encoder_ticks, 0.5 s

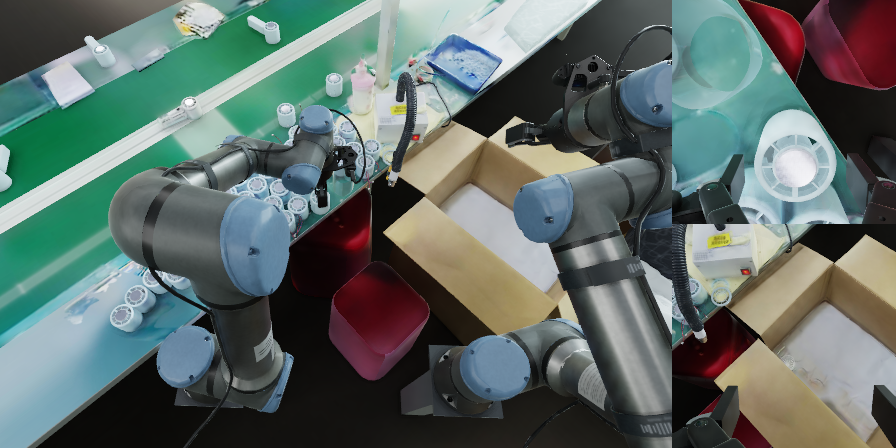R joints -73 -55 -111 -76 83 15, 380 -362 428, 49 2 -87, 0 -100 -2, 87. L joints -102 -106 -113 -51 90 67, 480 69 66, 0 0 -100, -98 -18 0, 70. Camera -130 2 1019, 48 2 -88, 4 -100 0
1221,1428,785,1187,2989,2222,87,887,847,759,1469,3072,2808,70

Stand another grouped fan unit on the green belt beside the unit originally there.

1221,1428,785,1187,2989,2222,87,887,823,745,1504,3072,2808,70
